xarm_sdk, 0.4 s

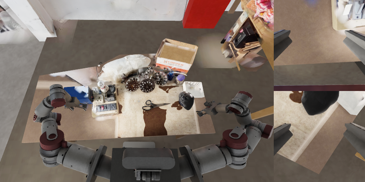R 325 -459 175, 32 3 -95, 61 -77 18, 82. L 311 467 162, -3 0 -100, 0 -100 0, 82. Camera -2 38 1191, 42 0 -91, 0 -100 1
right.set_servo_cartesian([324.8, -458.9, 175.3, 169.4, -15.3, 41.0])
right.set_gripper_position(848)
left.set_servo_cartesian([311.1, 467.3, 162.3, -180.0, 1.7, -0.2])
left.set_gripper_position(848)

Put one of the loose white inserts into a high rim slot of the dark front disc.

right.set_servo_cartesian([335.4, -433.4, 162.2, 170.9, -17.8, 41.6])
left.set_servo_cartesian([310.4, 467.1, 162.1, -180.0, 1.7, -0.2])
